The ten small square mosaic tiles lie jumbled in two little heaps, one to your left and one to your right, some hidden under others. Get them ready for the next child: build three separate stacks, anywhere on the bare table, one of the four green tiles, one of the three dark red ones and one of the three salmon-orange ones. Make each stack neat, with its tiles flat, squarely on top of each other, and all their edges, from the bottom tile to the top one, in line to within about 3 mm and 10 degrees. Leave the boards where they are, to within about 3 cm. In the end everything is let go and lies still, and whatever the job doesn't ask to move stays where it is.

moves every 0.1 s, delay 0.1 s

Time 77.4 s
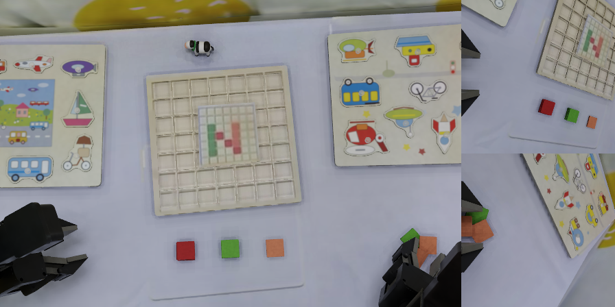C577 R568703258537572559585500447034e579628153 L445695259547586519538500408035e416639164

R499509501e512505510
R499506502
R499504501
R499502501500500500482
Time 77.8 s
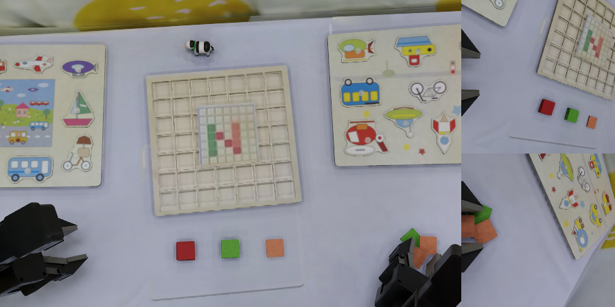C577 R568707258537571560585500447034e582629156 L445695259547586519538500408035e416639164

R499501501500500500482e509501506
R499500501500500500488e509501505
R499500501500499500494
R499500500500500500494
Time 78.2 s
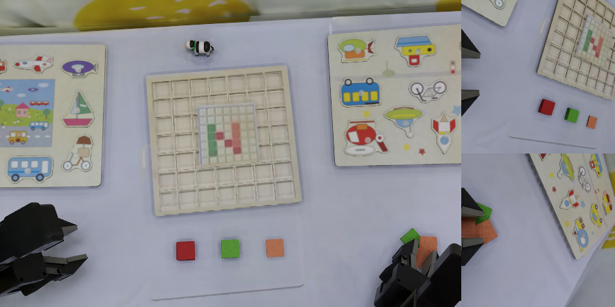C577 R568707258537571560585500447023e584630157 L445695259547586519538500408035e416639164

R500500500500500500494
R500500500501500500504
R499497501
R499495500
R498489500499499500500
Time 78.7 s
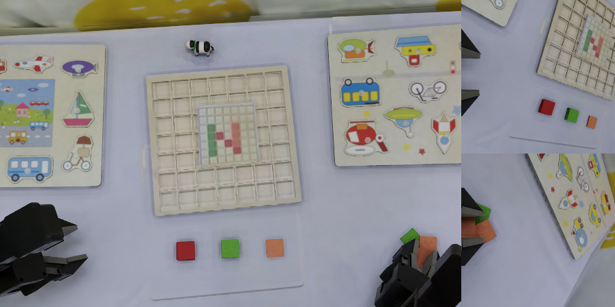C577 R568707258537570560585500447023e584629157 L445695259547586519538500408035e416639164

R498485500499498500500
R495486501500492499500
R492489500499488499500
R487493501498482499500
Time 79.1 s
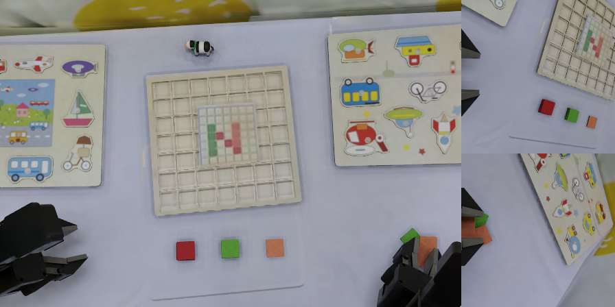C577 R566702258533571562588499453023e589627157 L445695259547586519538500408035e416639164

R483496502498478498500
R486499501498481498500
R488499501498484499500
R491500501498489499500
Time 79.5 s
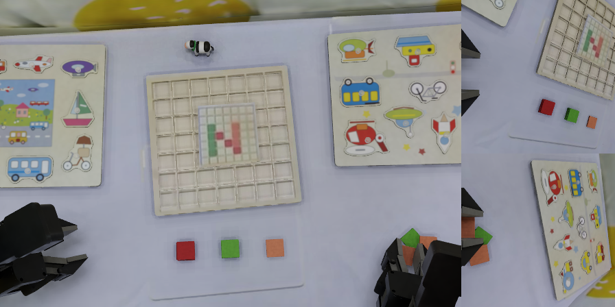C577 R561700259519572566597496477023e598623161 L445695259547586519538500408035e416639164

R495499502500494499500
R497499502
hold
hold
